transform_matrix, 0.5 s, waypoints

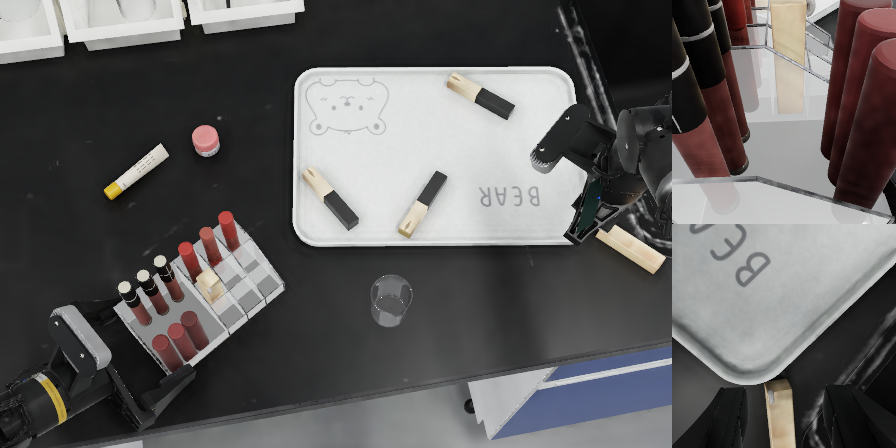R 377 -370 79, 18 -9 -98, 66 -73 19, 36. L 312 167 27, 47 -78 -41, -85 -52 1, 93. Camera 0 8 968, 41 -7 -91, -17 -99 0
right matrix: 0.733 0.656 0.180 0.377 0.677 -0.730 -0.095 -0.370 0.069 0.191 -0.979 0.079; gripper: 0.036
left matrix: 0.222 -0.852 0.474 0.312 -0.349 -0.524 -0.777 0.167 0.911 0.007 -0.413 0.027; gripper: 0.093

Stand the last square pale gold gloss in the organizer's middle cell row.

right matrix: 0.724 0.689 -0.011 0.359 0.684 -0.721 -0.110 -0.396 -0.084 0.072 -0.994 0.052
left matrix: 0.223 -0.852 0.475 0.312 -0.348 -0.524 -0.777 0.167 0.911 0.008 -0.413 0.027; gripper: 0.083
